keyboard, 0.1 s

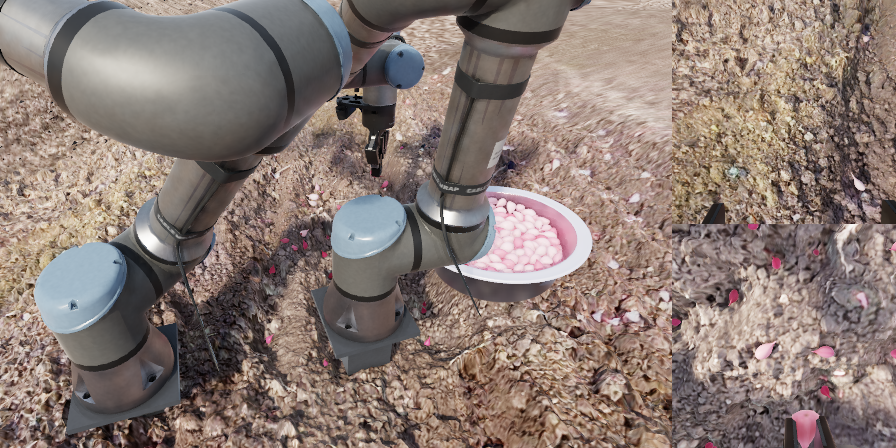R 98 538 910, 1 100 -10, 34 8 94, 14. L -516 221 754, -14 88 45, 95 -1 31, 88. Camera 753, 0 61 79, 100 0 0

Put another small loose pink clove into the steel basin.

R> d24 s18 k1 e1 j2 x14
